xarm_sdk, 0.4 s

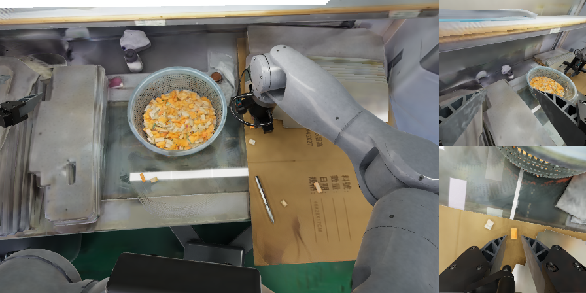R 454 -85 32, -3 8 -100, 93 36 0, 24. L 357 407 294, 77 -30 -57, -36 -93 0, 83. Camera 95 -22 824, 33 4 -94, 11 -99 0
right.set_servo_cartesian([453.8, -85.0, 32.2, -180.0, -4.8, 110.8])
right.set_gripper_position(246)
left.set_servo_cartesian([356.8, 406.6, 293.8, 179.9, -55.3, -21.3])
left.set_gripper_position(850)

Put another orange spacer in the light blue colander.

right.set_servo_cartesian([452.7, -83.9, 16.4, -179.9, -4.7, 110.6])
right.set_gripper_position(239)
